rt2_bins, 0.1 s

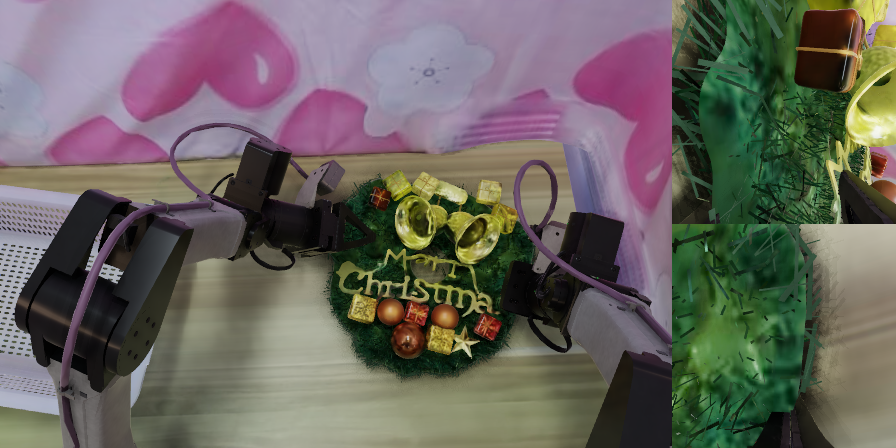R 286 -284 14, 33 4 -94, -21 -97 -12, 0. L 348 -45 31, 3 -86 -52, -17 -51 84, 48. Camera 57 -26 839, 36 1 -93, 4 -100 0

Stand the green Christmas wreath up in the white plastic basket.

0 128 128 128 129 128 128 255 128 128 128 128 128 128 118
